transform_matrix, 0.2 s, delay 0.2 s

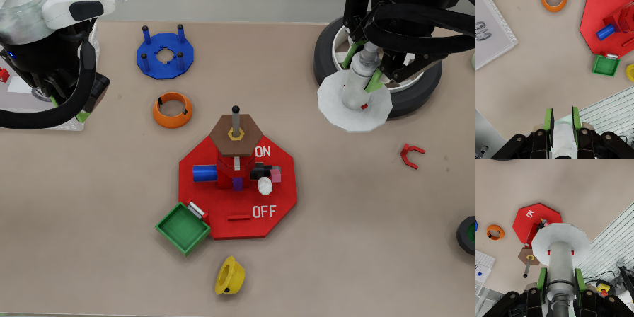R 389 -147 335, -14 23 -96, -85 -53 -1, 35. L 366 211 285, 0 -1 -100, -45 -89 0, 23. Camera -13 -8 861, 47 2 -88, 2 -100 -1
right matrix: 0.512 -0.848 -0.136 0.389 -0.816 -0.530 0.230 -0.147 -0.267 -0.006 -0.964 0.335; gripper: 0.035
left matrix: 0.895 -0.447 0.001 0.366 -0.447 -0.895 -0.005 0.211 0.003 0.004 -1.000 0.285; gripper: 0.023

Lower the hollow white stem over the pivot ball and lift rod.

right matrix: 0.522 -0.840 -0.147 0.388 -0.810 -0.542 0.224 -0.034 -0.268 0.002 -0.963 0.328; gripper: 0.000
